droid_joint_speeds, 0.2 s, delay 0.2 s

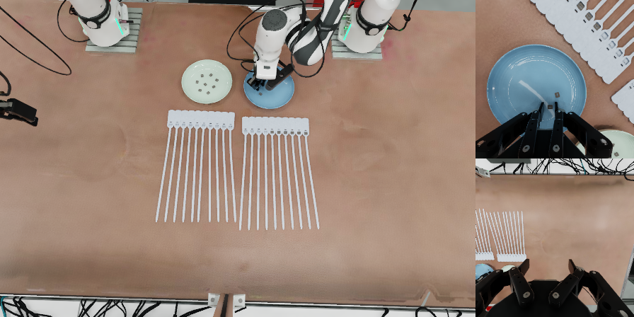R joints 5 8 0 -89 0 93 6, 579 -482 409, -9 0 -100, -3 -100 1, 89. L joints -50 20 -10 -143 1 164 -105, 221 108 18, -1 -3 -100, 69 -72 1, 28. Camera 860 20 1022, -31 1 -95, -2 100 1

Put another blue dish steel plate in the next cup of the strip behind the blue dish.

[0.00, 0.00, 0.00, 0.00, 0.00, 0.00, 0.00, 0.00, -0.02, -0.01, 0.02, -0.03, 0.01, 0.04, -0.02, 0.88]
